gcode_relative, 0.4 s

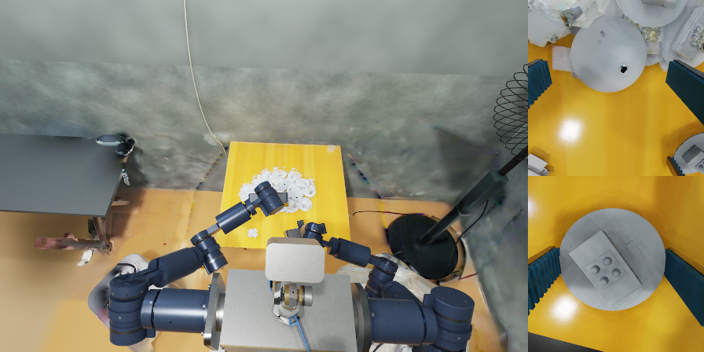R 414 -78 18, 33 10 -94, 26 -97 -1, 68. L 523 44 65, 27 -13 -95, 0 -99 13, 80. Camera -151 49 1312, 56 3 -83, 5 -100 0

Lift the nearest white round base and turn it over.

T1 G91 G1 X-2.8 Y-2.2 Z16.1 A-0.1 B0.0 C-0.1 S81.9
T2 G91 G1 X10.7 Y-3.4 Z-26.9 A-0.2 B-0.4 C0.0 S79.8
